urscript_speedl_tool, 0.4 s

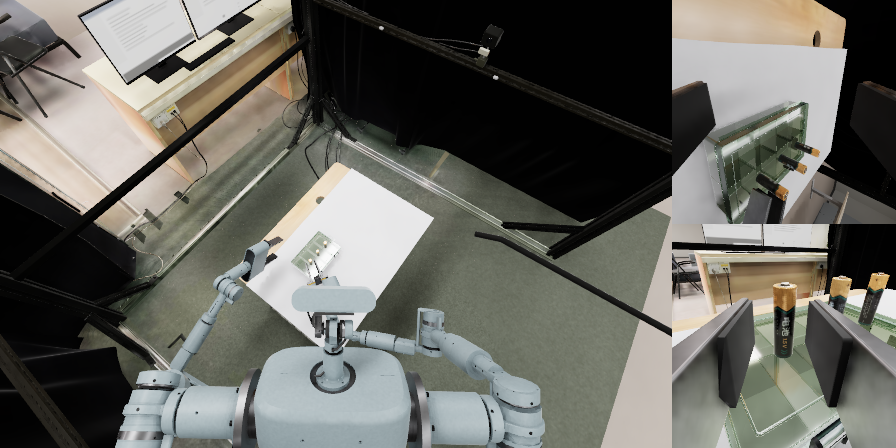R -114 1273 447, -38 10 92, 93 0 38, 32. L -261 1220 506, 46 59 66, 34 -81 47, 87. Camera 1350, -1 89 45, 100 1 0

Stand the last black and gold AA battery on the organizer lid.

speedl(in_tool([0.058, -0.001, -0.119, 0.00, 0.00, 0.00]), a=5) # right
rq_move(164) # right
speedl(in_tool([0.000, 0.000, 0.000, 0.00, 0.00, 0.00]), a=5) # left
rq_move(1) # left
